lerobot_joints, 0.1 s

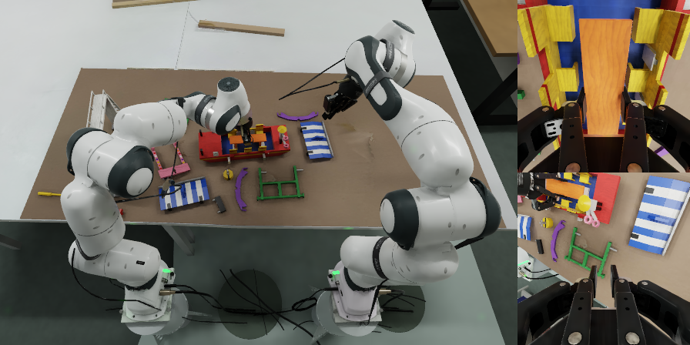R joints -15 -10 16 -112 26 95 -25, 469 -254 280, -13 38 -92, 35 -85 -40, 19. L joints -12 18 -25 -115 2 139 -135, 518 21 55, 5 -16 -99, 99 16 3, 38. Camera -189 -7 1126, 46 -1 -89, 0 -100 2
{"right_j1.pos": -14.7, "right_j2.pos": -9.8, "right_j3.pos": 15.6, "right_j4.pos": -112.2, "right_j5.pos": 25.6, "right_j6.pos": 94.5, "right_j7.pos": -24.8, "right_grip.pos": 22, "left_j1.pos": -12.3, "left_j2.pos": 17.9, "left_j3.pos": -25.1, "left_j4.pos": -114.6, "left_j5.pos": 2.2, "left_j6.pos": 139.0, "left_j7.pos": -134.5, "left_grip.pos": 44}

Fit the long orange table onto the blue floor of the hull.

{"right_j1.pos": -14.7, "right_j2.pos": -9.8, "right_j3.pos": 15.6, "right_j4.pos": -112.2, "right_j5.pos": 25.6, "right_j6.pos": 94.5, "right_j7.pos": -24.8, "right_grip.pos": 22, "left_j1.pos": -11.6, "left_j2.pos": 17.0, "left_j3.pos": -25.2, "left_j4.pos": -116.1, "left_j5.pos": 2.0, "left_j6.pos": 139.7, "left_j7.pos": -133.2, "left_grip.pos": 0}
